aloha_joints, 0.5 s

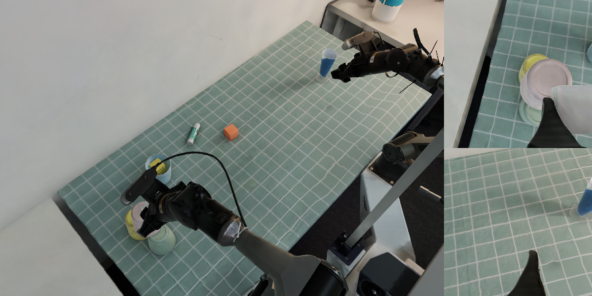R joints -16 56 -42 6 39 -7, 270 -354 213, 64 -13 -76, -21 -98 0, 60. L joints 8 68 -56 5 46 -8, 310 347 219, 55 12 -83, 20 -98 -1, 33. Camera -30 456 985, 39 -38 -84, -69 -72 0
[0.135, 1.188, -0.975, 0.086, 0.805, -0.141, 0.33, -0.276, 0.973, -0.739, 0.110, 0.676, -0.127, 0.60]

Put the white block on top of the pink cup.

[0.161, 1.240, -0.977, 0.066, 0.756, -0.108, 0.26, -0.276, 0.973, -0.739, 0.110, 0.676, -0.127, 0.60]
